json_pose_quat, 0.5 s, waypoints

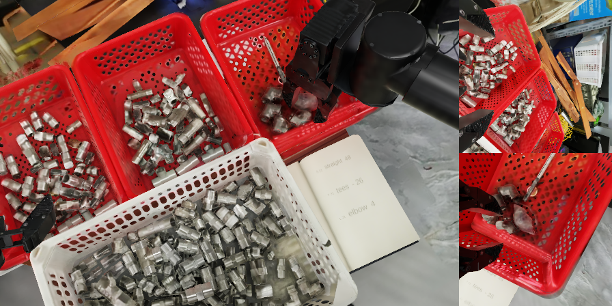R 487 -171 64, -4 -4 -100, -72 -69 6, 23. L 382 322 183, 79 -26 -56, -31 -95 0, 82. Camera 164 31 806, 33 -5 -94, -16 -99 0
{"right": {"position": [0.487, -0.171, 0.064], "rotation": [0.027, 0.919, -0.392, -0.010], "gripper": 0.023}, "left": {"position": [0.382, 0.322, 0.183], "rotation": [0.075, 0.872, -0.137, 0.464], "gripper": 0.082}}

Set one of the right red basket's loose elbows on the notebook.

{"right": {"position": [0.489, -0.169, 0.023], "rotation": [0.003, 0.910, -0.413, -0.034], "gripper": 0.028}}
